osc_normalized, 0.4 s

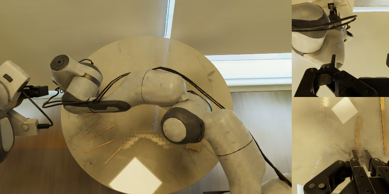R 472 293 22, -2 -2 -100, -99 -11 3, 18. L 354 365 411, 52 0 -85, -1 100 0, 87. Camera -10 29 1117, 42 -2 -91, -4 -100 0

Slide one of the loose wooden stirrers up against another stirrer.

[-0.001, 0.001, -0.020, 0.004, 0.007, -0.008, 0.60, 0.000, 0.000, 0.000, 0.000, 0.000, 0.000, -1.00]
